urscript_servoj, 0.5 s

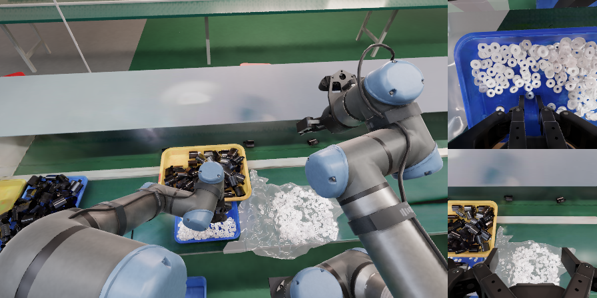R joints -72 -53 -112 -76 83 14, 372 -304 413, 49 2 -87, 3 -100 -1, 88. L joints -109 -92 -137 -41 90 161, 309 7 21, 0 0 -100, 1 100 0, 18. Camera -89 -11 908, 64 -3 -77, -6 -100 -1
servoj([-1.2512, -0.9265, -1.9626, -1.3223, 1.4451, 0.2403]) # right
rq_move(0) # right
servoj([-1.8973, -1.6041, -2.3997, -0.7092, 1.5681, 2.8053]) # left
rq_move(202) # left

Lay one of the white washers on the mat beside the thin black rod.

servoj([-1.8976, -1.6166, -2.4057, -0.6913, 1.5672, 2.8051]) # left
rq_move(200) # left
